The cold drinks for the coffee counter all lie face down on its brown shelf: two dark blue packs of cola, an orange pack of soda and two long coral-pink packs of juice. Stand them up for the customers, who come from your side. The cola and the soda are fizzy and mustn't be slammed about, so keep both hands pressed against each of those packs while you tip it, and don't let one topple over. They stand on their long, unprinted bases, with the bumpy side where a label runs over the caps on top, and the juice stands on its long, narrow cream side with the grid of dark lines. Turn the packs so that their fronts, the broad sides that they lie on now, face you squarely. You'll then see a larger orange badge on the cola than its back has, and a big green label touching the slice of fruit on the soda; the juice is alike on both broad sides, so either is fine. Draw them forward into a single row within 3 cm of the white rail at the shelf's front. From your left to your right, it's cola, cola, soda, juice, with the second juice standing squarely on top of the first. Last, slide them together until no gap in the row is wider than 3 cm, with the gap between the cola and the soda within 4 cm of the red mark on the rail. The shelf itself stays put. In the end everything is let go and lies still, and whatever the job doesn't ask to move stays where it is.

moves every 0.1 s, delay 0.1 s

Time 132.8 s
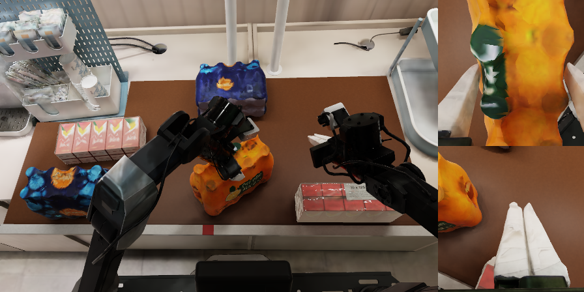C562 R550674347470564571592501539000 L503686336532593517546500411083

L529501471499534495490
L528501469499532496490
L523500475500524498490
L518500481500517498490
L513500487500510498490
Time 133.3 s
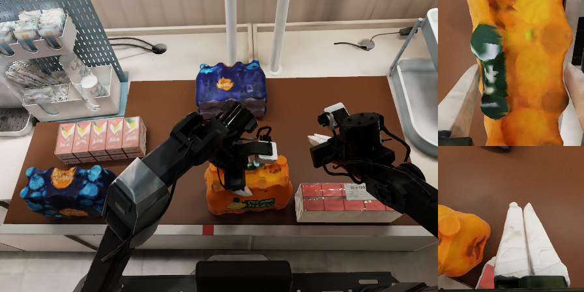C562 R550674347470564571592501539000 L512686327539592501500501400083

L509501490499506499490
L508500491499504499490
L508500491499504498490
L508501491499504499490
L508500491499504498490
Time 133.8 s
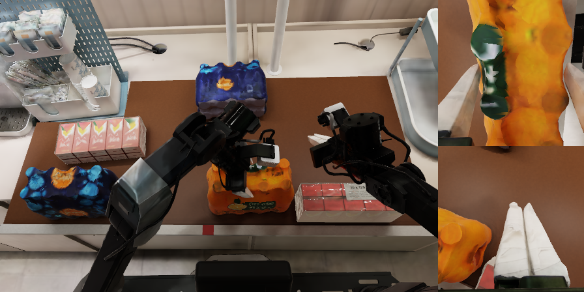C562 R550674347470564571592501539000 L512686326539592500496502400082

L507500492499503499490
L506500494
L504501495
L502500497
hold
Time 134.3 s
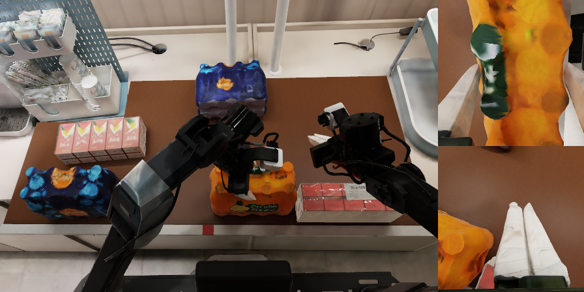C562 R550674347470564571592501539000 L514686325540592499493502400082

hold
hold
hold
hold
L499500500499500500517
L499500500499500500517
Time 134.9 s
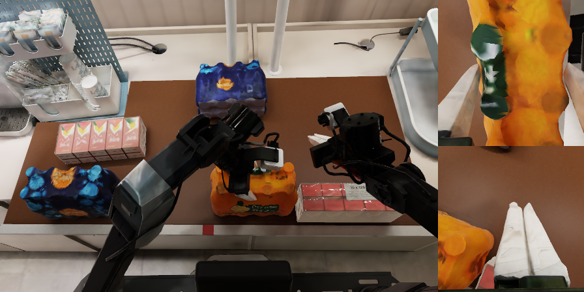C562 R550674347470564571592501539000 L515686325540591499493502400083

R498502508500499501500 L499486501499500494513
R496504517501498503500 L497474504500499490500
R495507525502497504500 L492469513501495487500
R496508529503498503500 L486472524503491488500
R495509533504497504500 L474487545505483491500
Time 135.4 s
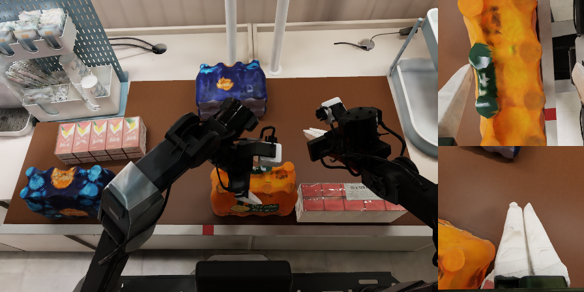C562 R548675353465561571591504542000 L517676322555583495491500400099

R493509536504496505500 L465498561506477493500
R494511540504496505500 L459505567505474493500
R494511542505495504500 L458506570505474493500
R494512543506494504500 L456506570506475493500
R494512543506494505500 L456505571507475493500
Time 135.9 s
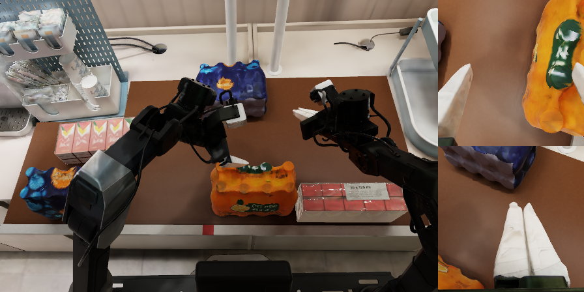C562 R543678371453551572586508550000 L506674347567572520524504403099

R494512542506494504500 L455505570506476493500
R494511542506494503500 L455505570506476493500
R493510543507493504500 L454508570506477492500
R494511544507493504500 L453508570506478492500
R494512544507493503500 L452508569506479492500
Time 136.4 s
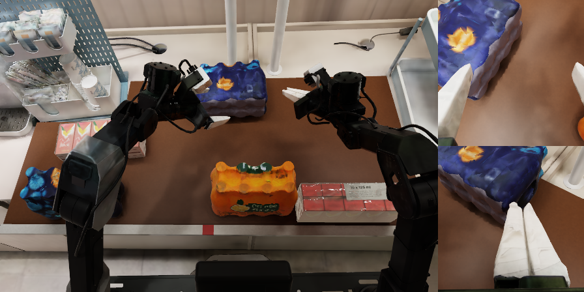C562 R539683391441539571579508561000 L491674376567556548555505416099

R494511543508492502500 L452507570507479492500
R494510542508492502500 L452505569507480492500
R495510542508492503500 L452504568507482492500
R496509534506494502500 L456504557506485493500
R498509527505495501500 L461504546506487495500
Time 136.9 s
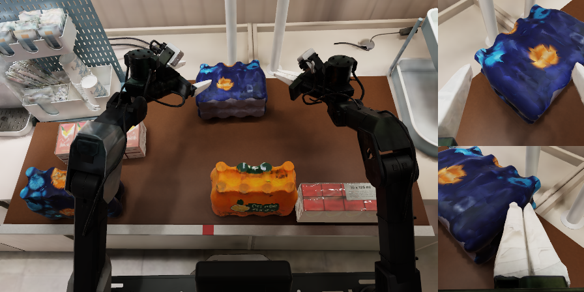C562 R535687410430527566569503573000 L477676405562540567573501432099

R499505515503497500500 L471502528504490498500
R501501507 L478500516502493500500
L481497510501494501500
L482498508501494501500
R501502500 L482500507501494501500
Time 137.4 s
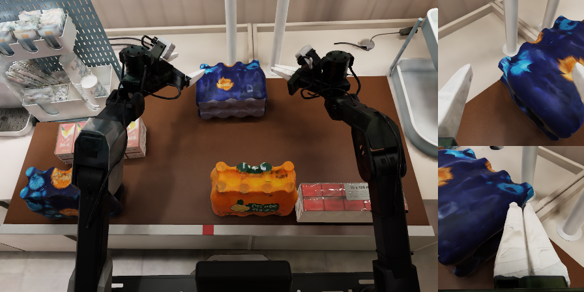C562 R534689416427524564566501575000 L473677412560535572577500436099

L481500508501494501500
L486500506500496500500
L491500504
L496500502
L498499501
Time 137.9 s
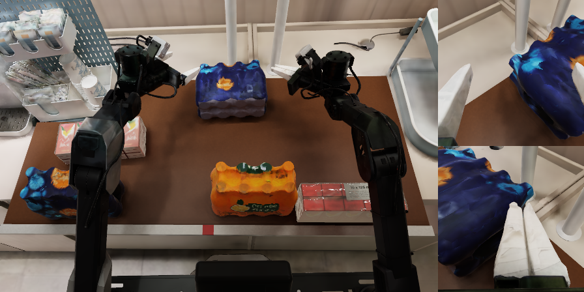C562 R534689416427524564566500575000 L468677414557535574580500439099

hold
hold
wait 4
R500499501 L500506500500500500460
R500499502 L500511501500500500460
R500500502 L499516501500500500460
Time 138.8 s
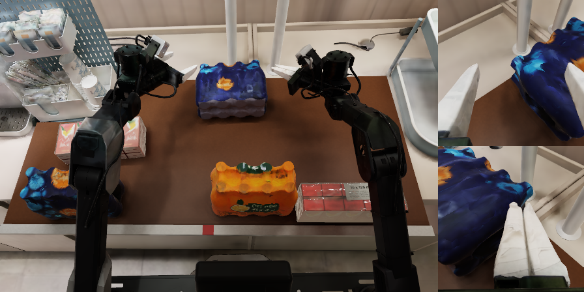C562 R534688416427524564566500575000 L468676414556534575580501440075

R500501502 L499519501499500501460
R499502502 L499520500498500501460
R499501503 L500518500499500500464
R497514505 L501531504500501500479
R496528508 L502546507
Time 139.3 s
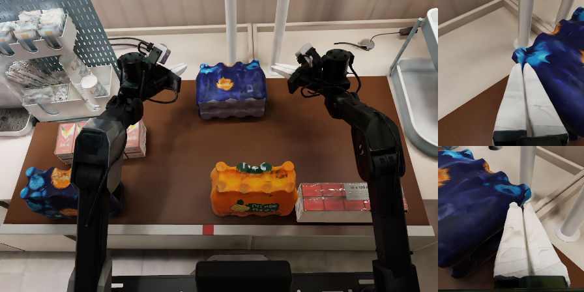C562 R534688417427524564566500575000 L468683415556534576580501440002

R493544509 L504558508497503501500
R491552509 L506559508497505501500
R489543508499499500500 L510544507499506500500
R485530505500498501500 L512530506500507500500
R475512498501495501500 L523514500501510500500
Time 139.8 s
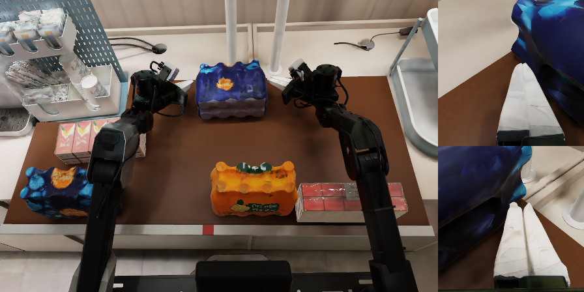C562 R532709421427525564566501575000 L470707419560537571576500436000

R466501492501492501500 L532503494501512500500
R458496483501489502500 L536499488500513500500
R445495474501485502500 L540499482499515499500
R438495466500482502500 L543497475499516499500
R431495458500480503500 L545497468498516499500
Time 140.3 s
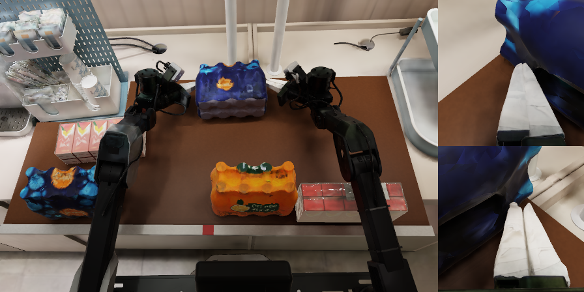C562 R529711422426525563565501576000 L474710420566537565570500429000

R429491452501478503500 L541492460499515499500
R427486447503477503500 L537488455500515499500
R427477444505476503500 L535479451502515499500
R429468443507475504500 L535472451504515499500
R432458444508475504500 L538461453506515498500
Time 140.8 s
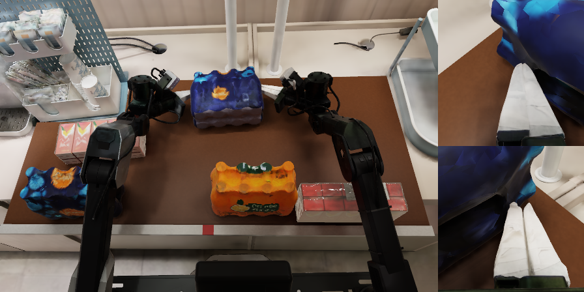C562 R524711414421524556558501582000 L470709410566542563569501427000

R436449447510475504500 L540453457508516497500
R443445454511478504500 L545447464509516496500
R450442459511480505500 L550442470511516495500
R453443459510480504500 L552442471511517495500
R455446457509480504500 L553444469510517496500
